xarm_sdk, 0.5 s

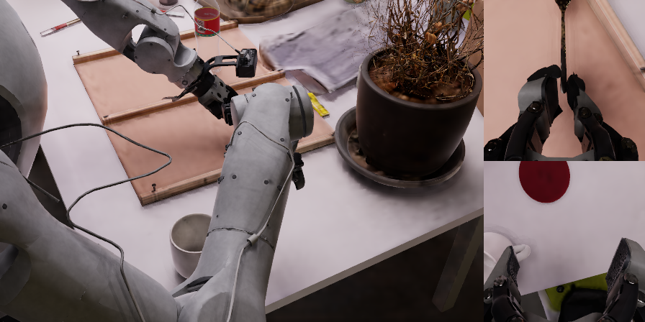R 443 -32 129, 19 38 -91, 97 -23 11, 100. L 534 232 51, 60 -37 -71, -53 -85 0, 6. Camera 79 -659 842, 33 66 -67, 89 -45 0
right.set_servo_cartesian([443.2, -32.4, 128.8, 173.4, -24.0, 79.3])
right.set_gripper_position(710)
left.set_servo_cartesian([533.6, 232.4, 50.8, -179.8, -44.4, -32.0])
left.set_gripper_position(42)

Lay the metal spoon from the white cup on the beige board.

right.set_servo_cartesian([443.4, 13.4, 93.9, 177.5, -17.5, 91.9])
right.set_gripper_position(704)
left.set_servo_cartesian([531.8, 234.6, 30.0, -179.7, -43.8, -31.9])
left.set_gripper_position(0)
